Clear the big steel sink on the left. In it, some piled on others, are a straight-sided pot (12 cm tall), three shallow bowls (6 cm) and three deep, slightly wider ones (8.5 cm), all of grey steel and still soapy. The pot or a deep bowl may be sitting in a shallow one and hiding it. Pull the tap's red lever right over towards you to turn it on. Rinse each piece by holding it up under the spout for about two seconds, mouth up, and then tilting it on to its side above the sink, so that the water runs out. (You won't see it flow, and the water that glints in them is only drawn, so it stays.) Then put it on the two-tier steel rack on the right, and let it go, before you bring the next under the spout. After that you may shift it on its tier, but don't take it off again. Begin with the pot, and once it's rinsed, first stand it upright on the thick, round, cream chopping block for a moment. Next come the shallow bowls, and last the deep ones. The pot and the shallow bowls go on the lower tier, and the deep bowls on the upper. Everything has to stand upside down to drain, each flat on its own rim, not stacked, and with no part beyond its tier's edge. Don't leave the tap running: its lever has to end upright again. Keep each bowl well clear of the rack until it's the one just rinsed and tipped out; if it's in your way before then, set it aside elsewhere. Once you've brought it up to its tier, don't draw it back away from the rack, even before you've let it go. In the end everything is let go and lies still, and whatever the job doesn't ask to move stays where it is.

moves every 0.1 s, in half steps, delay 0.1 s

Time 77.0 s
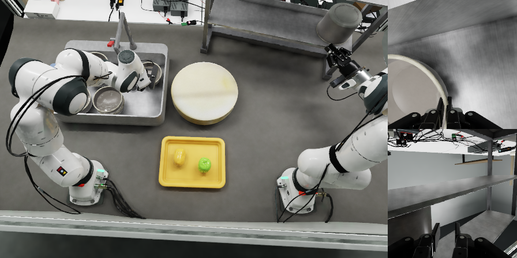C569 R667725444445494583417495445026e653643323 L438791429504598520478521405008e399647340

R425486424488486503500 L500500500500500500493
R412486435482484505500
R400486444478482507500
R388486447475480510500
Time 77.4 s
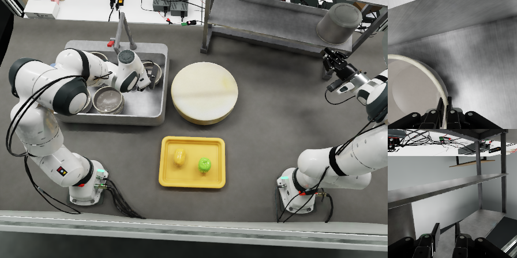C569 R658724437442497581420489442026e650639315 L438791429504598520478521405008e399647340

R383484447475478510500 L498480498
R380484445473476510500 L498458496
R384484443473476510500 L498438494500498500493
R413488447480482507500 L496442492
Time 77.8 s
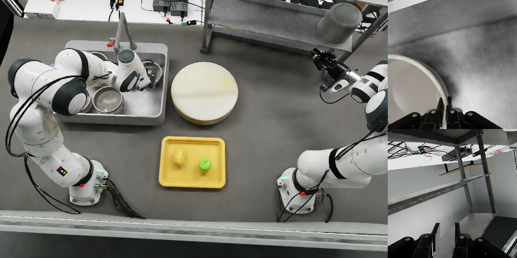C569 R643722435435502576427475437026e646637310 L438790429504598521478521405008e398647339

R413490447480482507500 L491438483500496500493
R409492448478482507500 L484440473500492502493
R396494446474478508500 L482438467500490502493
R415494451480482505500 L484450471500492502493
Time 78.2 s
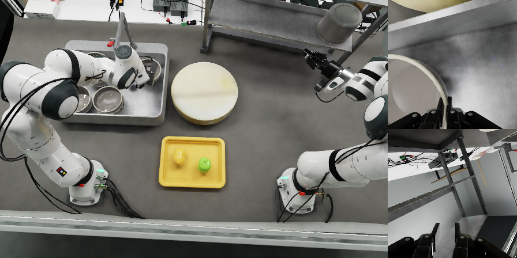C569 R631721433429504570433463435026e644636306 L438782428505598521480521404008e394643334

R415492449478480505500 L482446465500490502493
R413492447478480507500 L477444457500486502493
R402492446474478508500 L475438449500484502493
R421494449480482503500 L479448457500486502493
